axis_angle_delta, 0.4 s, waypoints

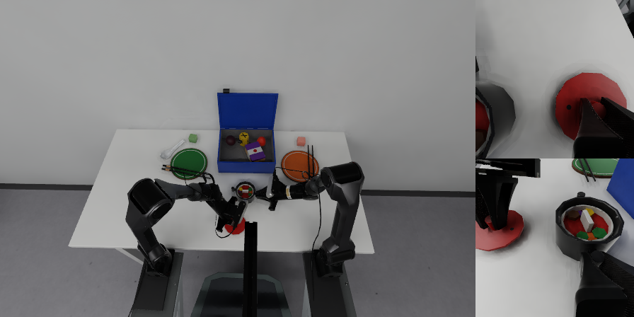R 260 -65 32, 17 83 -53, 98 -20 1, 13. L 140 34 27, -17 -40 -90, -92 40 -1, 18. Camera -194 15 988, 55 1 -83, 1 -100 -1

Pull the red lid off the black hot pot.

right position: -0.1 0.1 0.0; rotation: -0.57 -0.25 -0.79 0.7; gripper: 3.0
left rotation: 0.37 0.84 0.39 0.9; gripper: 3.6
